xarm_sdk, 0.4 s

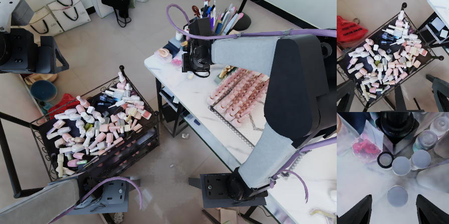R 472 -126 195, 55 0 -84, 1 -100 0, 51. L 274 272 416, 44 -1 -90, -1 -100 1, 90. Camera 41 5 665, 41 -4 -91, -4 -100 3
right.set_servo_cartesian([472.0, -126.2, 194.7, -180.0, -33.3, 0.4])
right.set_gripper_position(484)
left.set_servo_cartesian([274.3, 271.9, 415.6, 179.2, -25.9, -0.1])
left.set_gripper_position(850)

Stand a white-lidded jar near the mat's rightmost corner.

right.set_servo_cartesian([472.3, -128.4, 187.4, -180.2, -33.3, 0.3])
right.set_gripper_position(477)
left.set_servo_cartesian([274.2, 271.8, 415.7, 179.2, -25.9, -0.2])
